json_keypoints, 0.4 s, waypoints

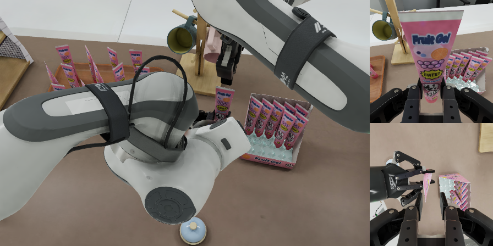R 460 -26 373, 0 0 -100, 98 -22 0, 30. L 455 -22 241, 84 -20 -50, -24 -97 -1, 27. Camera 2 2 851, 57 7 -82, 12 -99 -1
{"right": {"points": [460.4, -25.8, 492.6, 435.6, -20.1, 372.7, 484.3, -31.0, 372.5]}, "left": {"points": [353.9, 1.6, 300.6, 449.5, -45.4, 240.6, 460.7, 0.6, 241.0]}}

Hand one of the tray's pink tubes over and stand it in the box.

{"right": {"points": [460.3, -25.7, 492.6, 435.6, -20.1, 372.7, 484.2, -31.0, 372.5]}, "left": {"points": [360.5, 0.9, 304.7, 459.5, -34.1, 245.8, 464.5, -14.7, 246.1]}}
